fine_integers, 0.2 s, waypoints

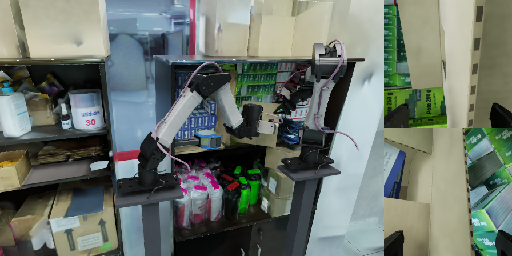R 326 -368 172, 71 40 -57, 70 -49 52, 70. L 254 -208 129, 81 -57 -10, -7 7 -99, 61. Camera -695 352 460, 91 -25 -33, -26 -97 1
32584,-36841,17187,22404,15377,14112,6961,25404,-20797,12938,-8869,17455,-15594,6111

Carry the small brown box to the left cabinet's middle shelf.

32355,-36660,16992,22302,15383,14063,6346,25405,-20805,12930,-8859,17438,-15593,5446
